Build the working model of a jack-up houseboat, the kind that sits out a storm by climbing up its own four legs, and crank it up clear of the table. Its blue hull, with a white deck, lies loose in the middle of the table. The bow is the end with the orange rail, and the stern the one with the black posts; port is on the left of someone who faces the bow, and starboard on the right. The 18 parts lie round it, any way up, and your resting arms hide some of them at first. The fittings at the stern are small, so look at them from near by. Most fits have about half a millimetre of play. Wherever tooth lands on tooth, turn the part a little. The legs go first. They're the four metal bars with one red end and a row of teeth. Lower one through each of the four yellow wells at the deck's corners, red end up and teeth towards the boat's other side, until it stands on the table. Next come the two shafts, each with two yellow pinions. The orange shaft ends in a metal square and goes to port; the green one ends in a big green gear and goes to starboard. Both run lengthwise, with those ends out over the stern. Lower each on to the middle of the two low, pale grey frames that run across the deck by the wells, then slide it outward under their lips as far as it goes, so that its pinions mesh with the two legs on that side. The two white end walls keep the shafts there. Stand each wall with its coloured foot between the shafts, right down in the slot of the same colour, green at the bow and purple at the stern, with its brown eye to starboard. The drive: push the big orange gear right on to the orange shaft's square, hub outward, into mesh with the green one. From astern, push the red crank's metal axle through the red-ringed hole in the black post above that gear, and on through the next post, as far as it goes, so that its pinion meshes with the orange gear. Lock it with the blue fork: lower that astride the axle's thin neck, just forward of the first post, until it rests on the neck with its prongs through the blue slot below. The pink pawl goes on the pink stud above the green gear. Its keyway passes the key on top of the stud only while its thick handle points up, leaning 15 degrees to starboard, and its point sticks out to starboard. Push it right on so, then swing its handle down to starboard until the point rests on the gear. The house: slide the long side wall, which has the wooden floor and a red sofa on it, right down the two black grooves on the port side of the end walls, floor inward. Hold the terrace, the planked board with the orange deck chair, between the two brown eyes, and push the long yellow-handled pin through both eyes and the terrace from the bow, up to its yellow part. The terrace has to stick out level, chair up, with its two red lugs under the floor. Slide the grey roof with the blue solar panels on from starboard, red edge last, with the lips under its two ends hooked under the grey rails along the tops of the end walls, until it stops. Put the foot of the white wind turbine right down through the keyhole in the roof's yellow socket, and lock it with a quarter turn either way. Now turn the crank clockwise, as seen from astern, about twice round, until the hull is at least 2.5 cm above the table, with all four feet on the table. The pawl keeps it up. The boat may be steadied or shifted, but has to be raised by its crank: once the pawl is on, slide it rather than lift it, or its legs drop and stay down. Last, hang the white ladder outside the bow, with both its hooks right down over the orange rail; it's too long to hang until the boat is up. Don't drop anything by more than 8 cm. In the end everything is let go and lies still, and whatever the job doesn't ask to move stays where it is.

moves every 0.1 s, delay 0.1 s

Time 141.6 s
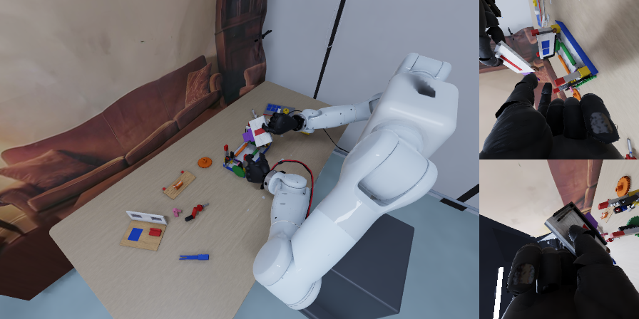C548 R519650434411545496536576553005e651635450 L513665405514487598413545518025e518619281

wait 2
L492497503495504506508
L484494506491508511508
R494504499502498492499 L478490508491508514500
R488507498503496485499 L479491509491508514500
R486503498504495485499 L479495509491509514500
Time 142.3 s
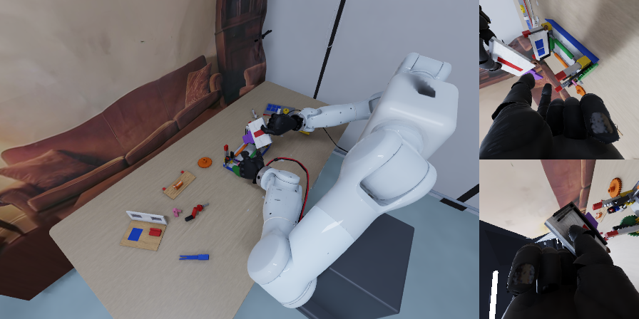C548 R518652434415553495542572555005e650634451 L508664407525502597409535523032e516615281

R486504497504494485499 L479497508490509514500
R486505498504494485499 L478500507490508514500
R485504499504495485499 L479499508490509514500
R484504498504495485499 L479501508490509514500
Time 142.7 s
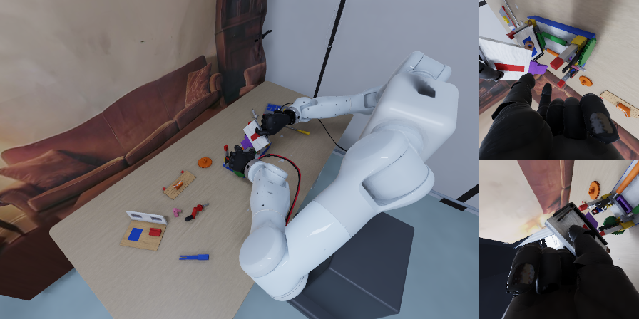C548 R512656433434574492554555563005e642631457 L500664411538525589408519534032e511610284

R484504497504495485499 L478501509491508514500
R484505498504495485499 L479503508490508513500
R484505498504494485499 L480503509490509513500
R483505498504494485499 L479503509490509514500
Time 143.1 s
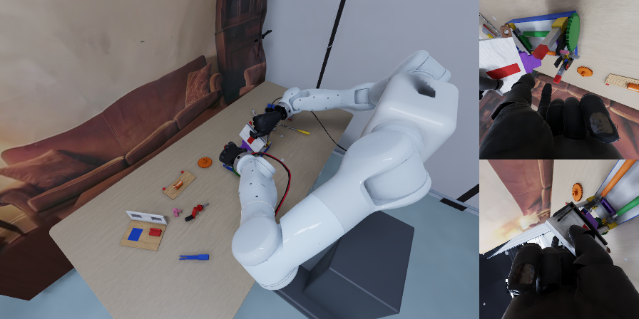C548 R506659432454588492560538571005e630629460 L492665414542546579410506544032e507607288

R483505498504495484499 L480504509490509514500e493497513
R484505497504495484499 L480504509491508513500e494498513
R483505498504495485499 L479503509491508513500
R484506499504495485499 L479504509490509514500
